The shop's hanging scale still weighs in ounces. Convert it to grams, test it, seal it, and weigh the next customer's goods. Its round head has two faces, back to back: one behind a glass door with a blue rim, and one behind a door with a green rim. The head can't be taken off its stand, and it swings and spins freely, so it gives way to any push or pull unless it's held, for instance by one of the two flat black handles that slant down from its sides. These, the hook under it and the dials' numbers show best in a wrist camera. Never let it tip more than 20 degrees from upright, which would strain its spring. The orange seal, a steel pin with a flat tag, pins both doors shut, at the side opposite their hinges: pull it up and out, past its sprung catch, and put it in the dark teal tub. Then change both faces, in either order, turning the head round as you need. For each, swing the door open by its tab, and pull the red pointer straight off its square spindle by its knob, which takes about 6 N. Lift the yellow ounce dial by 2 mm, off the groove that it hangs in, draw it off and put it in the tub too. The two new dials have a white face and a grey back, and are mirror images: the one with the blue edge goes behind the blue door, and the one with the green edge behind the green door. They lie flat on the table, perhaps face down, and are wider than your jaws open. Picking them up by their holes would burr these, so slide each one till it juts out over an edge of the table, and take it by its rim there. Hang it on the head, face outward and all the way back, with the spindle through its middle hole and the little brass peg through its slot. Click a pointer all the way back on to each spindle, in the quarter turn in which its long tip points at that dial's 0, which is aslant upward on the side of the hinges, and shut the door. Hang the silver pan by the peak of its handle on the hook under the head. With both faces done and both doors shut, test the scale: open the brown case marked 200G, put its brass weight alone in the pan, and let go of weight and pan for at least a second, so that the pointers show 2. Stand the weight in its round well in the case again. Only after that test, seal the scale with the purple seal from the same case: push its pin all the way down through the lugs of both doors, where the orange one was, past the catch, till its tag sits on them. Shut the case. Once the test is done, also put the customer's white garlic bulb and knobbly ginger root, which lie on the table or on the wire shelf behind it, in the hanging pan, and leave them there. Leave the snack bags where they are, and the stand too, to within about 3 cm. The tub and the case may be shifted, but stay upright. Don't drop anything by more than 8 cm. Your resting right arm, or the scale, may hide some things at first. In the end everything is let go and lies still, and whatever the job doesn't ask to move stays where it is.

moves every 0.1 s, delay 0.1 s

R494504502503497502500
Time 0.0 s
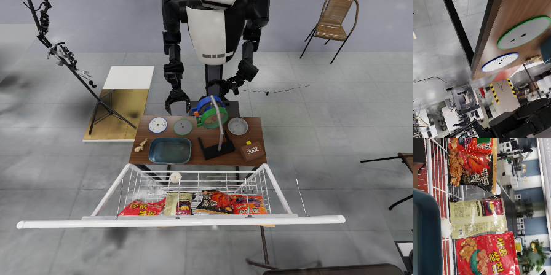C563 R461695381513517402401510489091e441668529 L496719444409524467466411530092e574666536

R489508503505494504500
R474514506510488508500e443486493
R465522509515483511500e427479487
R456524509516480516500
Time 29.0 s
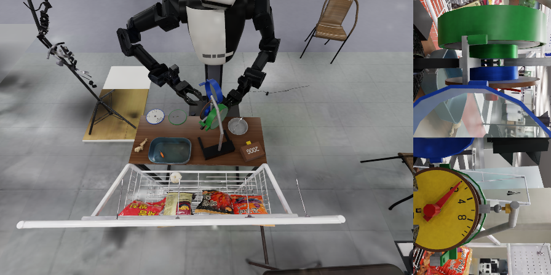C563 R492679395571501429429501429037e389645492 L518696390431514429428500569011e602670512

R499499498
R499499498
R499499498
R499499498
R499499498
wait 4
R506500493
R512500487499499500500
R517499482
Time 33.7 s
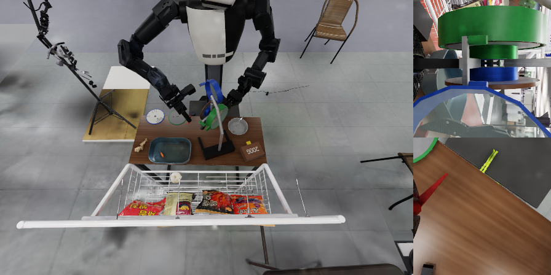C563 R474720390523597499559485421017e401648454 L518696390431514429428500569011e602670512

R508521497499487516490
R506520498500490512490
R502519498501494509490
R502517500501497505490
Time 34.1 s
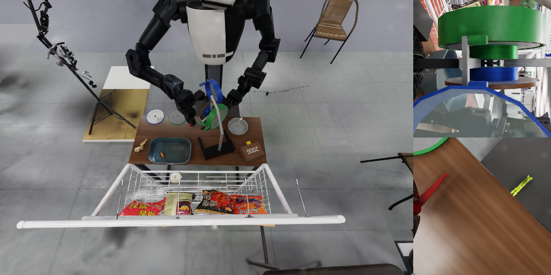C563 R477728389504600500572498431017e410652446 L518696390431514429428500569011e602670512

R500515500500499503490
R500513500
R501507501500499500520
R500503502500499500520
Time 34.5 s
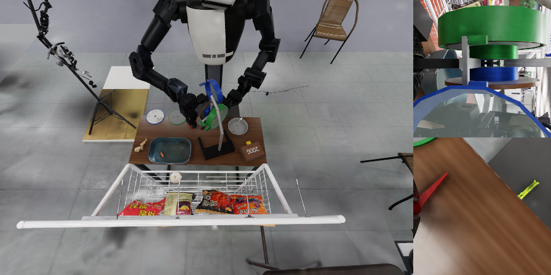C563 R477733388501600500573499432018e413654444 L518696390431514429428500569011e602670512

R500501501500500500518
R499501501500500500508
hold
hold
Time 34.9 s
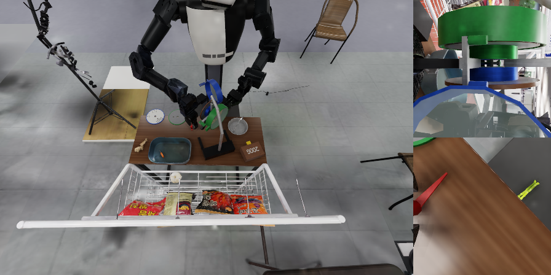C563 R477733388501600500573499432036e413654444 L518696390431514429428500569011e602670512

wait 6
R500492500
R500485500
R501470499
R501459499
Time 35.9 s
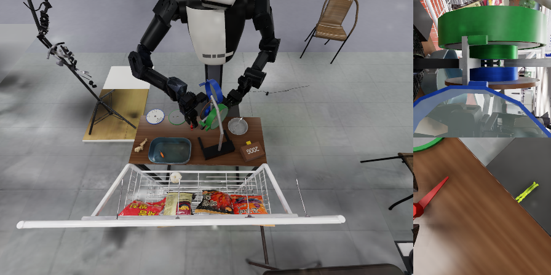C563 R476727389501600501573500432036e411652444 L518696390431514429428500569011e602670512

R502445497502500497500
R502436497505500495500e489472486
R501431493505501494494e488467484
R499431494504501494494
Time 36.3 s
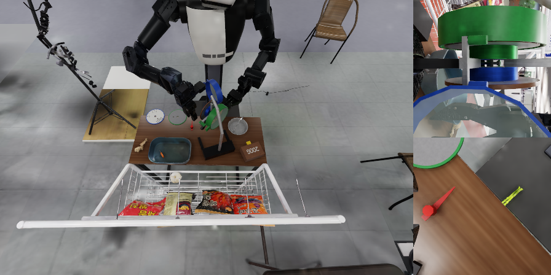C563 R477703390507599508573501432035e408644440 L518696390431514429428500569011e602670512

R500432495505500494492
R501432495505500494495
R507436490507501492494e499462481
R509441485509502491500e503457479
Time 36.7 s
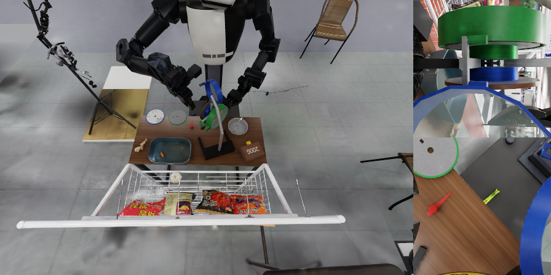C563 R479676389518597519574500433027e408633434 L518696390431514429428500569011e602670512

R515454476510502490500
R524465472511501489500
R528481472513501489500
R527489469512502490500
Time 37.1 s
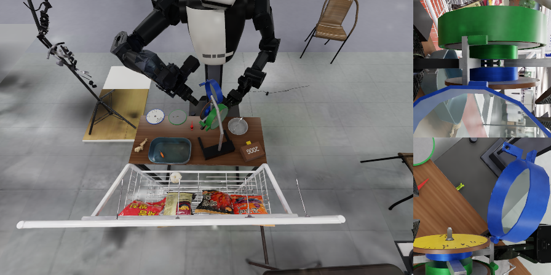C563 R488661380533588534573499432025e415622424 L518696390431514429428500569011e602670512

R520497477509502493500
R511499485505502496500
R504499493503501498500e508492495
R502499498e502492498
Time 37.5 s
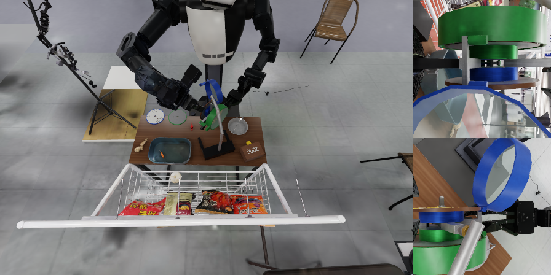C563 R494660374540581542572500431025e424620419 L518696390431514429428500569011e602670512

hold
hold
hold
hold
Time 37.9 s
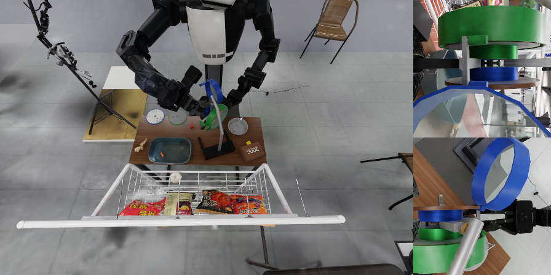C563 R494660373540582542572500430025e424618418 L518696390431514429428500569011e602670512

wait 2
R503506503
R506512506500499501500
R508518510500498501494
R510520511500499500494e496497501
R507518510501500501493e495493501
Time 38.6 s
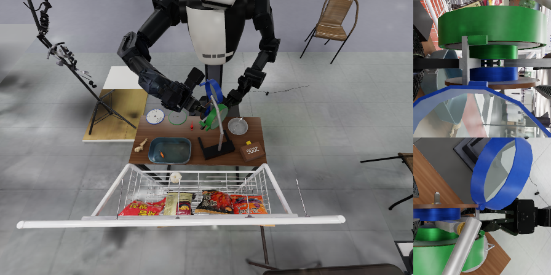C563 R499666376541581542572499431021e424619419 L518696390431514429428500569011e602670512

R501513507
R502506504500499501482
R500502502500499500483
R500501501500500500489
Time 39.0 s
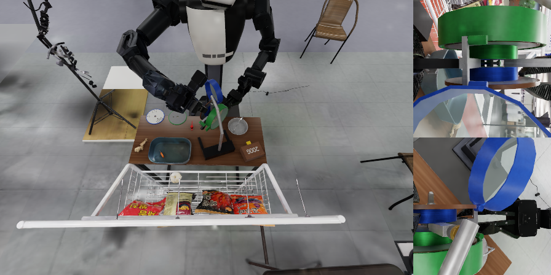C563 R499669378539582542573501432005e423618419 L518696390431514429428500569011e602670512

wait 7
R500500500
R500498500
R496498504
R492498508
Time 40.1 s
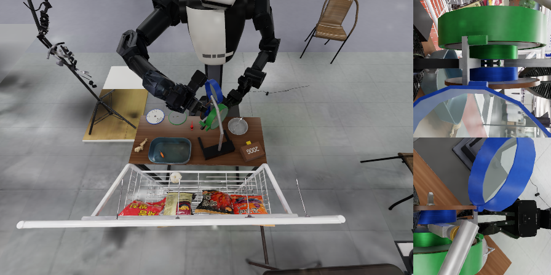C563 R499669378539582542572500431005e421617420 L518696390431514429428500569011e602670512

R487499512e483488507
R485500514e481486509
R478499514502502501496
R476499515504506500496
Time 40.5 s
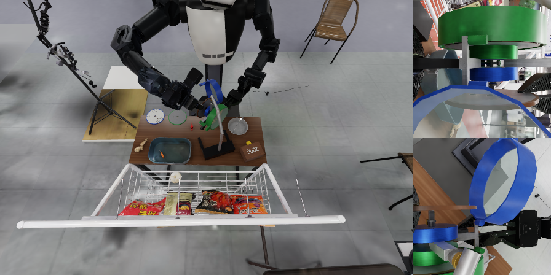C563 R492669383540581542571502430005e414615424 L518696390431514429428500569011e602670512

R473502507509515499496
R472505500514522498496
R468508493518528498496
R466508490520532498496
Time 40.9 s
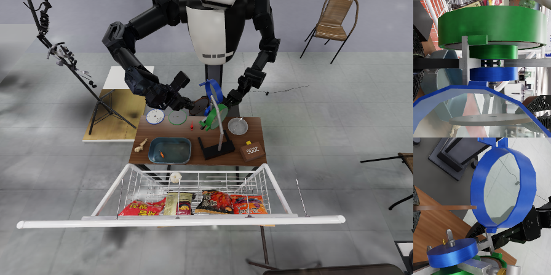C563 R481671384555572543548515413005e405616431 L518696390431514429428500569011e602670512

R466509487520534498496
R467509486520534498496
R469511484521533498496
R471512482520533498496
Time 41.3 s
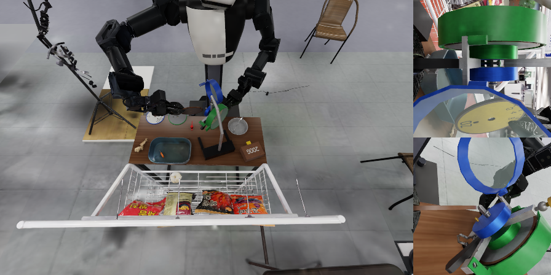C563 R468676378575559530502542409005e398618438 L518696390431514429428500569011e602670512

R473512481520533497496
R474512480520533497496
R476514477520534498496
R477514476520534498496
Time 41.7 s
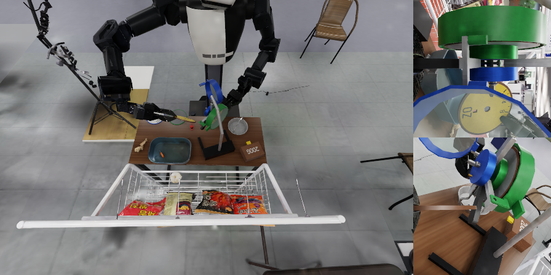C563 R458682370586551505464567435005e395620442 L518696390431514429428500569011e602670512

R479515475520533497496
R480516474520533497496
R483518472520533497496
R485518470520533497496
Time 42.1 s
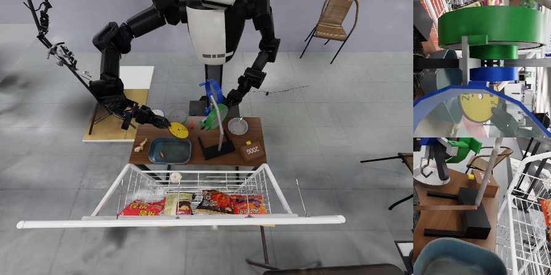C563 R451690359583551478445581482005e395624443 L518696390431514429428500569011e602670512

R486521472518531497496e504522504
R487523473517529497496e503523507
R492530480512522497496
R495536485508515498496
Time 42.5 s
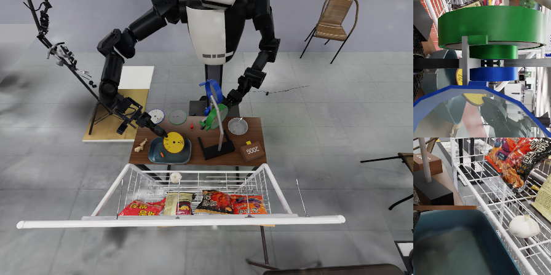C563 R446701349571557459448582524005e397631444 L518696390431514429428500569011e602670512

R498536493504507498496
R499532497
R499522498
R500513497
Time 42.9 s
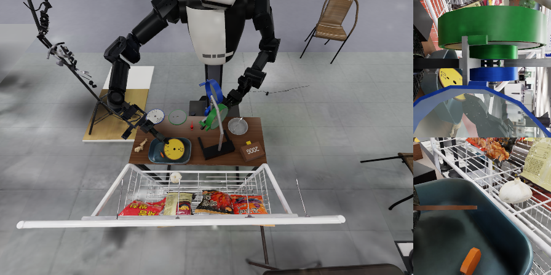C563 R445714348570558458450581530005e401636442 L518696390431514429428500569011e602670512

R499504496500501500522
R499499496500501500522
R500496496499501499519
R501496497499501499508
